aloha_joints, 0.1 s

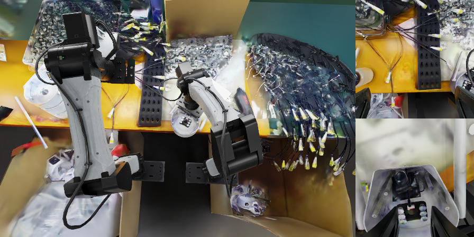R joints 22 90 61 -64 0 54, 234 -55 79, -4 -2 -100, -53 -85 4, 37. L joints 12 76 97 -84 6 10, 271 189 305, 45 -1 -89, 0 -100 1, 98. Camera -39 -12 829, 31 1 -95, 4 -100 0
[0.209, 1.334, 1.696, -1.475, 0.101, 0.180, 1.00, 0.386, 1.573, 1.066, -1.112, 0.002, 0.949, 0.38]

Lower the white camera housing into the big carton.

[0.209, 1.334, 1.696, -1.475, 0.101, 0.180, 1.00, 0.408, 1.537, 1.148, -1.194, 0.004, 0.888, 0.39]
